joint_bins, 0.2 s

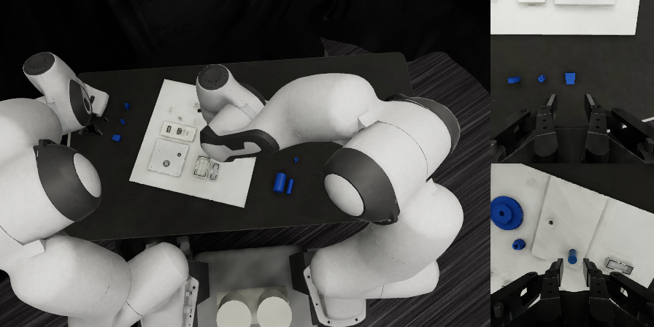R joints -3 17 37 -132 -18 145 92, 433 53 100, 1 2 -100, -100 -1 -1, 28. L joints 31 11 -11 -133 4 144 80, 490 424 111, -1 0 -100, -95 31 1, 38. Camera 20 7 1091, 30 -2 -95, -9 -100 -1

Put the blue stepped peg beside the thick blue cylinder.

129 127 127 127 128 129 129 84 128 128 128 128 128 128 128 114
